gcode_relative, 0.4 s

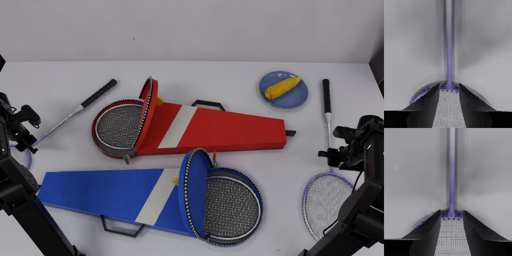R 328 -478 41, 7 -1 -100, -18 -98 0, 29. L 398 576 42, 11 16 -98, -63 -75 -19, 30. Camera -41 -2 880, 52 1 -85, 1 -100 0

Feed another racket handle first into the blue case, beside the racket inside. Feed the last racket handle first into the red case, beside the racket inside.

T1 G91 G1 X2.8 Y-0.5 Z-25.5 A0.0 B0.0 C0.0 S26.3
T2 G91 G1 X3.6 Y0.9 Z-24.7 A0.0 B0.0 C0.0 S26.2
